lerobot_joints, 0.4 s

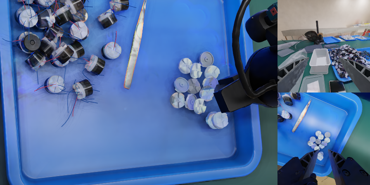R joints 27 -51 -83 -126 131 12 -25, 224 -240 51, -2 -2 -100, 39 -92 1, 25. L joints 137 -66 -92 -135 -19 11 9, 360 208 197, 96 -10 -26, -11 -99 -2, 83. Camera 157 207 726, 8 -43 -90, -3 -90 43
{"right_j1.pos": 27.1, "right_j2.pos": -51.4, "right_j3.pos": -82.5, "right_j4.pos": -125.9, "right_j5.pos": 130.6, "right_j6.pos": 12.4, "right_j7.pos": -24.9, "right_grip.pos": 31, "left_j1.pos": 136.9, "left_j2.pos": -65.5, "left_j3.pos": -91.9, "left_j4.pos": -134.7, "left_j5.pos": -19.1, "left_j6.pos": 11.0, "left_j7.pos": 9.3, "left_grip.pos": 100}

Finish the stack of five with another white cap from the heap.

{"right_j1.pos": 22.3, "right_j2.pos": -46.1, "right_j3.pos": -74.2, "right_j4.pos": -118.9, "right_j5.pos": 152.9, "right_j6.pos": 6.5, "right_j7.pos": -31.0, "right_grip.pos": 30, "left_j1.pos": 136.9, "left_j2.pos": -65.5, "left_j3.pos": -91.9, "left_j4.pos": -134.7, "left_j5.pos": -19.1, "left_j6.pos": 11.0, "left_j7.pos": 9.3, "left_grip.pos": 100}
